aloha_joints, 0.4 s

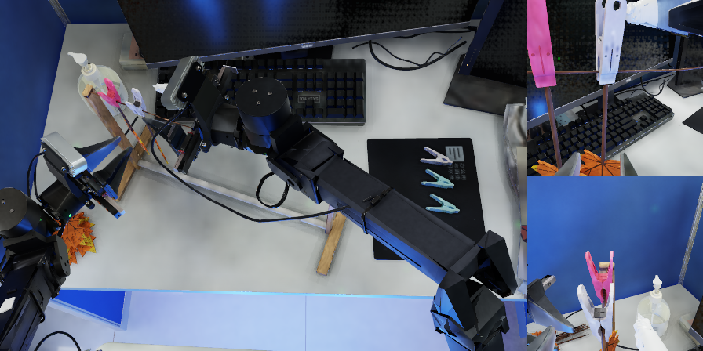R joints 47 116 102 7 -25 -5, 381 190 321, 31 94 -12, 95 -31 -1, 49. L joints 20 71 28 47 59 -2, 352 269 244, 78 -63 -1, -62 -78 2, 24. Camera 7 -19 987, 38 8 -92, 5 -100 -6
[0.346, 1.240, 0.485, 0.823, 1.024, -0.030, 0.27, 0.818, 2.018, 1.784, 0.119, -0.443, -0.093, 0.56]

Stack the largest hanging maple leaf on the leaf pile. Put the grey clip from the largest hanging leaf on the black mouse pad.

[0.190, 1.355, 0.576, 0.835, 0.868, -0.011, 0.28, 0.850, 2.164, 1.999, 0.051, -0.411, -0.089, 0.48]
